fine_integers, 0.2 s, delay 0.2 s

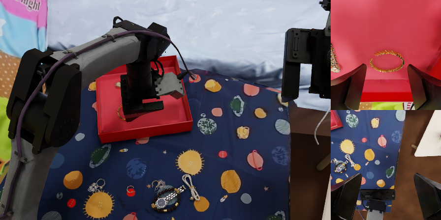R 274 -279 306, 49 0 -87, 0 -100 1, 87. L 400 79 26, 0 0 -100, -97 -25 0, 69. Camera -47 -71 708, 55 7 -83, 12 -99 0
27405,-27903,30588,30331,69,7940,8700,40020,7924,2593,24819,-19179,-16,6933

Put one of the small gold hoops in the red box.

27398,-27901,30590,30331,68,7939,8700,39004,8269,10388,24715,-19436,-240,6848
